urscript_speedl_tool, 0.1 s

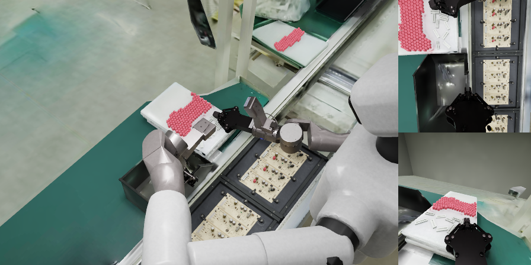R 55 1092 876, -88 13 45, 43 -15 89, 0. L -31 1064 613, 19 95 24, 78 0 -63, 2. Camera 1165, 0 81 59, 100 0 0

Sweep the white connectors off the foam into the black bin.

speedl(in_tool([0.022, -0.107, 0.032, 0.00, 0.00, 0.00]), a=5) # right
rq_move(255) # right
speedl(in_tool([0.000, 0.000, 0.000, 0.00, 0.00, 0.00]), a=5) # left
rq_move(255) # left
